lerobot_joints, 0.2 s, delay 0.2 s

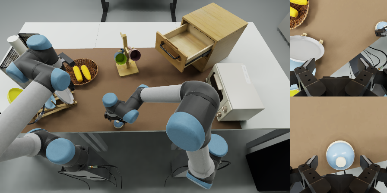R joints -126 -66 109 -134 -90 70, 216 143 41, -1 0 -100, -27 -96 0, 85. L joints -204 -117 116 -89 -90 17, 328 384 309, 0 0 -100, -66 -75 0, 85. Camera -193 -9 1022, 52 -3 -85, -4 -100 1
{"right_j1.pos": -125.7, "right_j2.pos": -65.8, "right_j3.pos": 109.5, "right_j4.pos": -133.5, "right_j5.pos": -89.9, "right_j6.pos": 70.0, "right_grip.pos": 100, "left_j1.pos": -204.5, "left_j2.pos": -116.8, "left_j3.pos": 115.9, "left_j4.pos": -88.9, "left_j5.pos": -89.9, "left_j6.pos": 16.7, "left_grip.pos": 100}

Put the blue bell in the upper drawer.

{"right_j1.pos": -125.7, "right_j2.pos": -63.8, "right_j3.pos": 110.7, "right_j4.pos": -136.8, "right_j5.pos": -89.9, "right_j6.pos": 70.0, "right_grip.pos": 53, "left_j1.pos": -204.5, "left_j2.pos": -116.8, "left_j3.pos": 115.9, "left_j4.pos": -88.9, "left_j5.pos": -89.9, "left_j6.pos": 16.7, "left_grip.pos": 100}
